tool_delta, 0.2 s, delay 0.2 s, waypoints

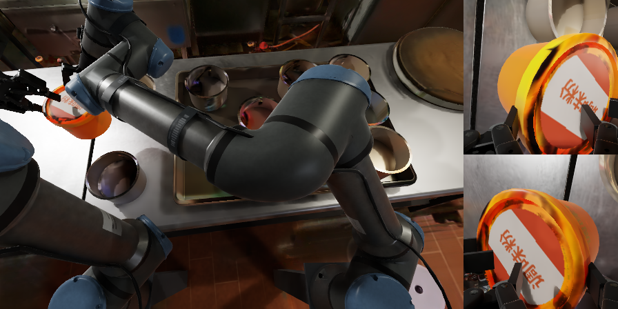R -413 518 436, -57 81 -15, 77 59 24, 62. L -512 516 409, 52 84 15, 81 -54 25, 62. Camera 766, 0 90 44, 100 0 0

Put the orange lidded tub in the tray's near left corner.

R492506492501499499499 L491514508499501499500
